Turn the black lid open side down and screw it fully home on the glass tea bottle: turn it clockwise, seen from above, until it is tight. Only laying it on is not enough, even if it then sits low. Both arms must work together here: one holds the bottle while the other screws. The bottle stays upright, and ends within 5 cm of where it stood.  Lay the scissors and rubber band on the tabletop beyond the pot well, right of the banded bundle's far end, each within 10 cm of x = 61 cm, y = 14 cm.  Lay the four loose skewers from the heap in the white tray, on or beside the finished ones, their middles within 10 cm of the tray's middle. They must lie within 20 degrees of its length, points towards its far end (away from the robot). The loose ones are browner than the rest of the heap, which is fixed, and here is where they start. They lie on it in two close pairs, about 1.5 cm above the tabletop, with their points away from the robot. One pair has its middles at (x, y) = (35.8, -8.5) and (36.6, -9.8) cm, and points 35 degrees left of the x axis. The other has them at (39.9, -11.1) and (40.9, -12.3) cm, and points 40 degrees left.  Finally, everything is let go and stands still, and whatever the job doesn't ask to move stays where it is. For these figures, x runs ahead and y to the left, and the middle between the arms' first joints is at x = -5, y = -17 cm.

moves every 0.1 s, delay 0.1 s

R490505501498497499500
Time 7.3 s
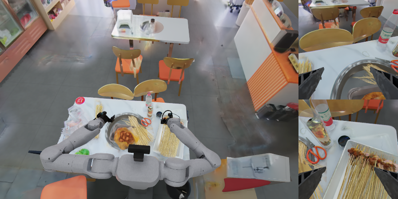C556 R547806404493582557600502509082e603762309 L424804416525556579595501470083e373733304

R480511502497494499500
R470515503496492499492
R468516503495492498492e487505525
R465515504495491499490e487501528
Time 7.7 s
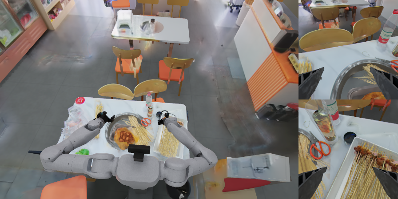C556 R538812404490586551598500518075e598765315 L424804416525556579595501470083e373733304

R467513506495491498494
R468514506495491498491
R465515504495491499494
R466516504495491498492e484494528
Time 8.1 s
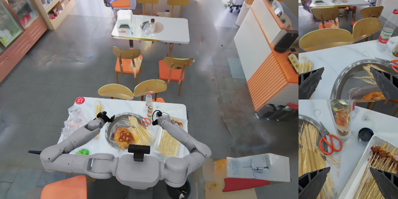C556 R527818405488589544596499529066e592767324 L424804416525556579595501470083e373733304

R466516504495491498494e484489530
R469513506496491497491
R467513506496491498494
R465515504495491498492e476493527
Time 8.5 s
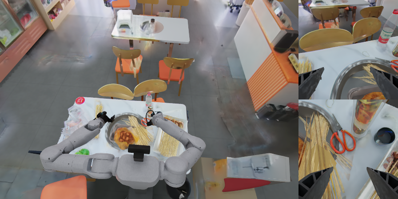C556 R514825406486592535591498541056e585765334 L424804416525556579595501470083e373733304

R466516503495491498494e476489528
R469513506496492498492
R470513505496492498495
R473512503496493498494e476490521
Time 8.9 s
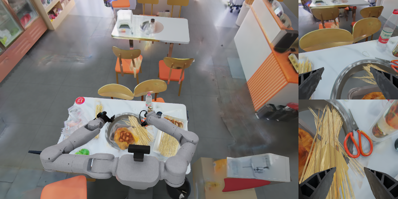C556 R502831407485595527586500551046e575763343 L424804416525556579595501470083e373733304

R476510502497494498500e479485520
R488503505499496498500
R489503504
R489505503500498499500
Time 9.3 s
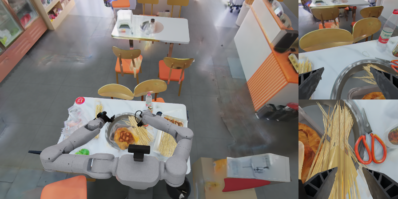C556 R494835408485596522582500557042e567760349 L424804416525556579595501470083e373733304

R489505500e491484511
R491505500499499500495e493480512
R496501505501499499495
R494501504
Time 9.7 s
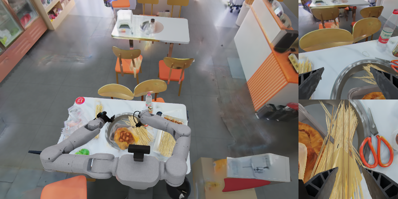C556 R490837408485597521581500559038e564756352 L424804416525556579595501470083e373733304

R494502501
R494503501e493485508
R494504500e492481509
R499499504
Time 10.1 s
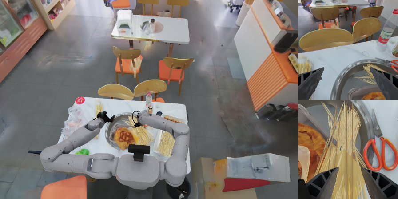C556 R488839407484597520581501558037e562754353 L424804416525556579595501470083e373733304

R497499503
R496501501
R496502500e493488506
R497502500e494488505
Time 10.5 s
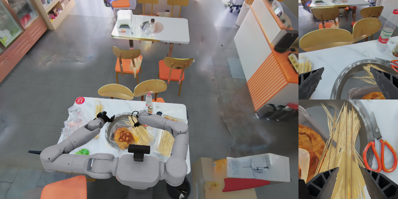C556 R487839408484597521581501559037e560751355 L424804416525556579595501470083e373733304

R501498503
R500498502
hold
hold
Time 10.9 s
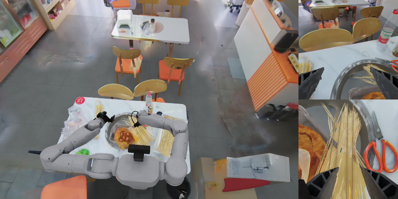C556 R487839408485597521581500559037e559749356 L424804416525556579595501470083e373733304

R499508500
R499516500
R500522498
R500523497e491504501
R500522498e490502502
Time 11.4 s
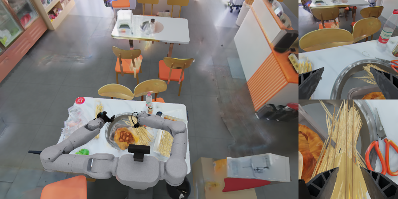C556 R487846408484596521581501559037e557751356 L424804416525556579595501470083e373733304

R501519500
R500515501
R500514498
R500511498
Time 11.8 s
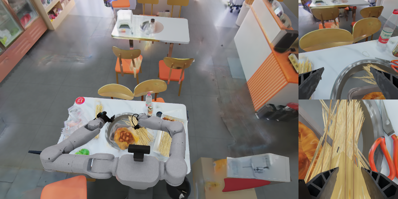C556 R487852408484596521581500559037e555752356 L424804416525556579595501470083e373733304

R500509499
R499506499
R499504499
R500502500500500500463e496495502
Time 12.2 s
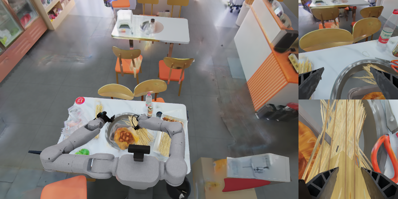C556 R487854408485597521581500559037e554754356 L424804416525556579595501470083e373733304

R500502500500500500463e496494503
R503501501500499498477
R503502500
R502502500
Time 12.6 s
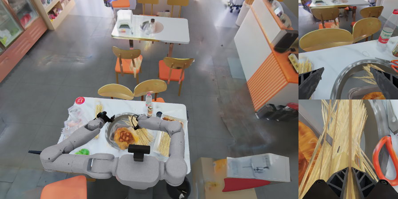C556 R486854408484597521581500559004e552752356 L424804416525556579595501470083e373733304

hold
R501496499
R501490499
R500480500
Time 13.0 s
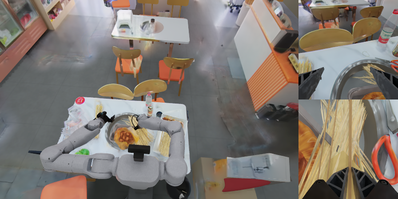C556 R487854408485597521581500559004e553752356 L424804416525556579595501470083e373733304

R499473502
R499470502
R500470502
R500481502
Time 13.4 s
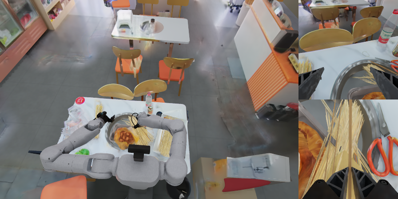C556 R487843408485597520581500559004e556747357 L424804416525556579595501470083e373733304

R500492502
hold
hold
hold
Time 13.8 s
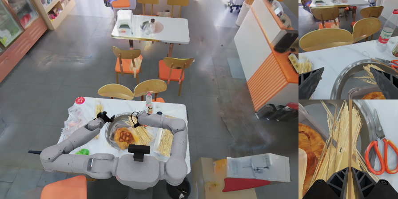C556 R487841408485597521581500559004e557745357 L424804416525556579595501470083e373733304

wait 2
R499495490
R499491480
R498486474501502501497
R499484472501504501497
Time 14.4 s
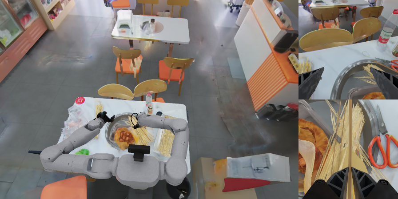C556 R487838401486597521582500558004e561744357 L424804416525556579595501470083e373733304

R500484470501506501497
R501484471502509501497
R507485472502511501497
R513486473502511501497
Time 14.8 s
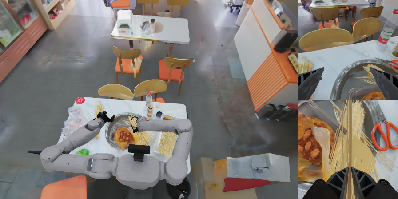C556 R488833391487596524587499549004e567742355 L424804416525556579595501470083e373733304

R523490481502511500497
R529493486502510500497
R534497494502511500497 L510505499499497500500
R536499498502511500497 L521509499498495500500
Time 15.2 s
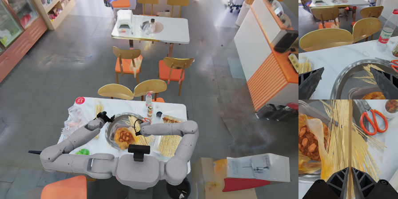C556 R497829384491595529594498535004e575741351 L424804416523557579596502471083e373734305

R537500501502512500497 L535511498497494498500
R537501502502512501497e526505480 L537511499497493498500
R537501502502512500497e525505479 L540512498497494498500
R536502501501512500497 L539513498496494498500
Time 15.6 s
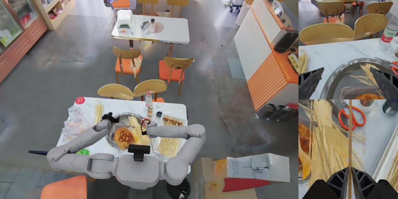C556 R511829384495594533598498520004e585741344 L435810416514560578598501481083e376748309

R535502501502512501497 L539514498496493498500
R536502502502512501497 L539513498497493498500
R537503500501512500497 L540514498496493498500
R537502501502512500497 L538515498496493499500
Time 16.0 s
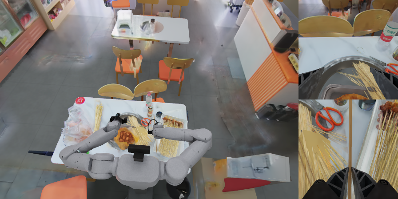C556 R526830385501594535600499501004e595741336 L450816415505565576600500494083e386767317

R537502501502511500497 L538515498497493499495
R537502500502512500497 L537516498497493499495
R536504501502512500497 L537516498496493498500
R536507500501512500497 L537516498496493499500
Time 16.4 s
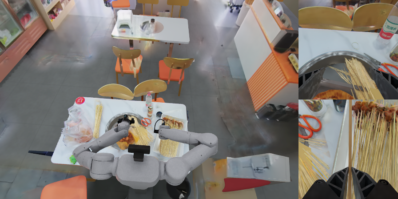C556 R539830386505592538599499488004e600740329 L461822415497568573600499504079e398779323

R534513500501511500497 L536516499496493499500
R533517500502511500497e508509483 L537517498496493499500
R526522499501506500497e505511488 L535517499497492499500
R519525498 L535518498497493499500
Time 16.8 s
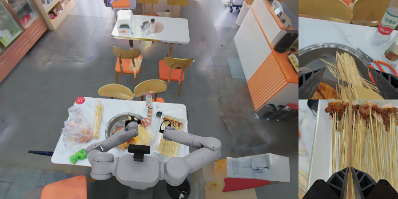C556 R551835387510592539597501474004e603742323 L474829414490572569599499516078e414787329

R512523498 L533518498496493500500
R508519498 L532517498496493500500
R503510499499501499515 L529514499497494499495
R501504499499501499515 L525512499498495500495e535507499
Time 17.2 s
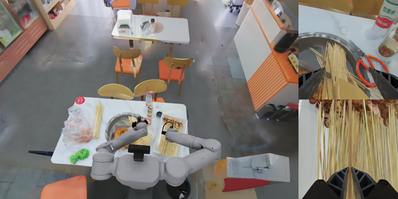C556 R555843386511592538596500473005e604744321 L487836414483575564597500526077e430791332

R499501501500500500511 L520510499499497500500e529506496
L519511496
R500495501 L514509498
R500489500 L513508499
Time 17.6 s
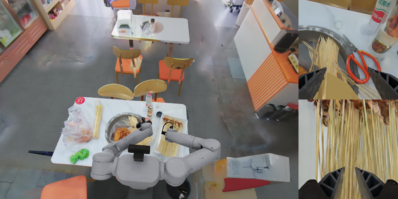C556 R555843386511592538596500473018e604744322 L494840414481576562596500530074e440793332

R500481501 L511505500
R501480501 L508503500e512503495
R501481502 L506502500e511503494
R501489501 L504503497
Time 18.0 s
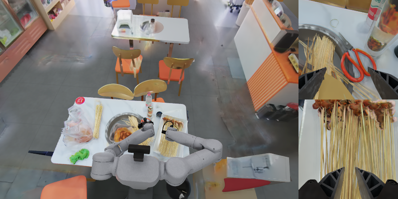C556 R555837386511592538596500473018e605742320 L498842414481576562596500529074e444793331

R500490501 L503502499
R500491500 L502501500
R500490501 L502501500
R501492501 L502501500e508503493
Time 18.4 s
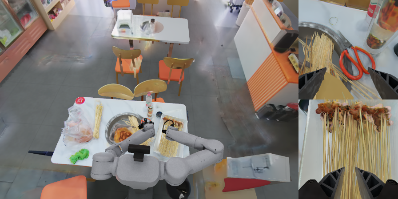C556 R555833386511592538596500473018e606741319 L499843413481576562596500529074e446794330

R500493501 L502501500e509504492
R500493501 L503503497
R500493501 L502502499
R501493501
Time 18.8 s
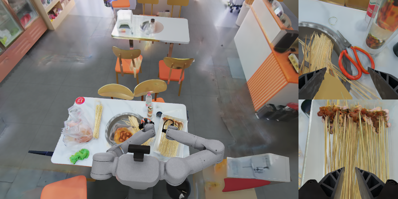C556 R555831386511592538596500473018e606740318 L499843413481576562596500529074e447795328

R500496500
R500498500 Le506502496
Le506502496
L501502498
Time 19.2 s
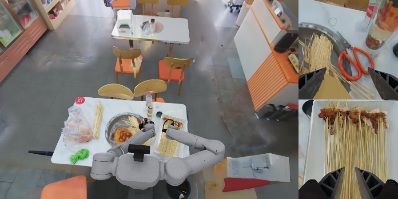C556 R555830386511592538596500473018e606739318 L499843414481576562596500529074e448795327

hold
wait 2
L499505505500498500500
L499511510
L499515515500497500500
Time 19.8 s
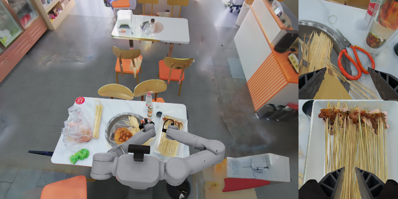C556 R555830386511592538596500473018e606739318 L499846415481577561595500531074e450795328

L498517518500496501500
L497516517
L497514515
L496512513e508497502
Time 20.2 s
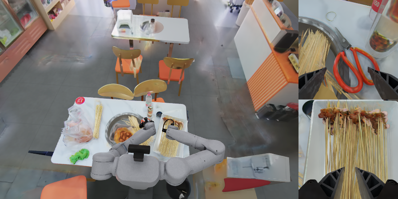C556 R555829386511592538596500473018e606739318 L499852420478577560594500534074e453793331

L496510511e508498501
L498509507
L498507506
L499502505
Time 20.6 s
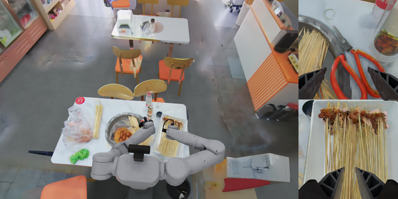C556 R555829386511592538596500473018e606739318 L497857424478577560594501534074e455792332

L499500503
L500499502500500500460
L500499501500500500460
L500499501500500500460
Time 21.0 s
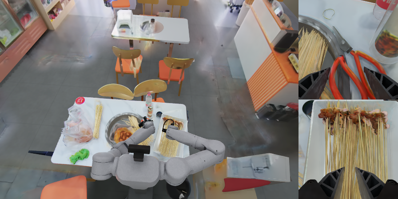C556 R555829386511592538596500473018e606739318 L497857425478577560594501534060e456791332

L500499501500500500460
L500495500500500500460
L499490500
L498484499
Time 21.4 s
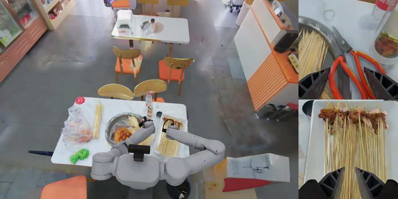C556 R555829386511592538596500473018e606739318 L497856425478577560594501534060e455791332

L495482498
L496479498
L496478499
L497487499
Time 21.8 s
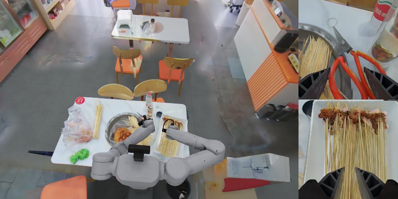C556 R555829386511592538596500473018e606739318 L496848424478577560594501534060e453792332

L498496500
L498502499
L498501499
L498501499
L498501500
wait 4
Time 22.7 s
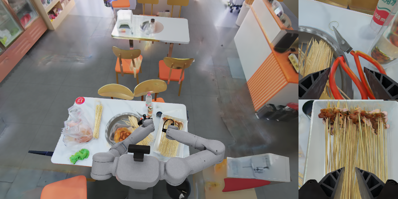C556 R555829386511592538596500473018e606740319 L495846424478577560594501534060e452792332

R489500502499496500500 L490499503
R478500504499492500500 L480498506
R467500507499489500500 L470497508
R464501508498488500500 L468497509
R462500508498488500505 L466498511
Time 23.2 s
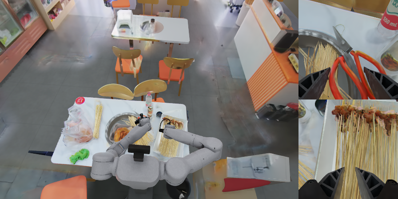C556 R546830387507593537599499483018e603740324 L487845426478577560594501534060e446793331

R462500508498488500505 L467498512
R462501508498487499505 L467499512501502500490
R462501508498487499500 L468499512501504500490e477500497
R461502507498487500500 L466501513500505500490
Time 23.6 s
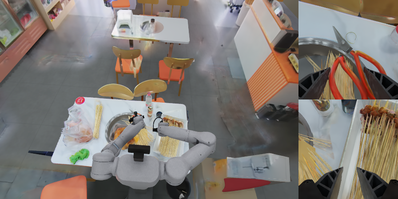C556 R532830390502594535600498500023e596742333 L474844431480577561595500531060e437793331

R462503507498487500500e480510520 L467501514500505500490
R462504507498488500500e479511519 L466501515500504500490
R462506506498488500500 L468499516501505500490
R462507506498487500505 L467500517501505501490
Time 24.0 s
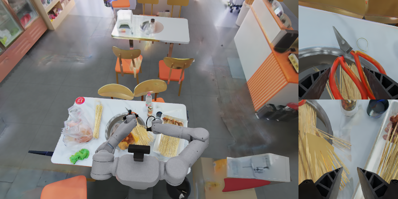C556 R516831393495595531598498519024e587745342 L460845437486577563597499522060e426791331

R462507506498488500505 L466501516500504501490
R462507506497488500500 L466500517500504501490
R462508506497487500500 L467500517500505501490
R464508506498488500500 L466500517501505501490
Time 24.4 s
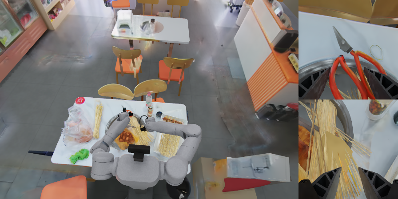C556 R503833395491596527594499534028e578746348 L450846442490577563599499516060e419787333

R466509505498489500500 L466501517501505501490
R470509503498490499500 L466501516500505501490
R474508503499491499500 L467501516500505501490
R477507502499494500505e481508506 L466501517500505501490
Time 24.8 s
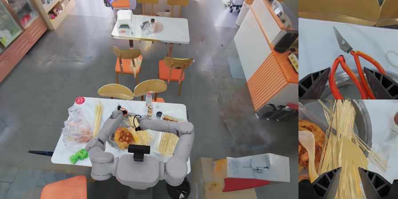C556 R490836397487596523587500549028e567748353 L436847449496577564600499507060e412781336

R481506502499496500505 L466501516500505501490
R483505501 L466502516501504501490
R485504501 L467504516501504501490
R487504501 L468508514500504502490
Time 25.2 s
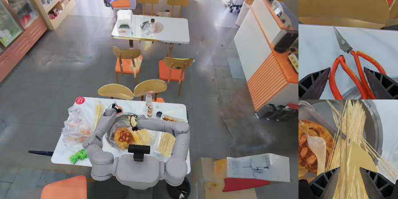C556 R484838398487597522586500551033e562750355 L425848454501577564600499500060e409776339

R489504500 L469510513500503502490
R491503500 L477513510
R492503500 L485515507
R495502500 L492513504
